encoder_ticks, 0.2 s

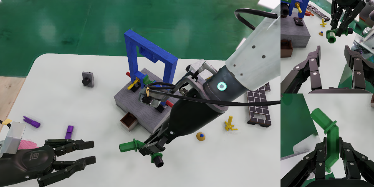R joints 123 -66 -102 58 -49 -75 58, 337 -2 171, -23 53 -82, 78 -40 -48, 22. L joints -64 33 63 -35 15 93 15, 318 139 199, 25 -94 -24, -82 -34 46, 46. Camera 238 -3 651, 49 4 -87, 2 -100 -3
3447,1298,882,2710,1488,1200,2704,22,1322,2428,2765,1653,2219,3109,2214,46

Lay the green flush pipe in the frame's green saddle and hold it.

3457,1277,882,2699,1498,1190,2724,8,1322,2428,2765,1653,2219,3109,2214,46
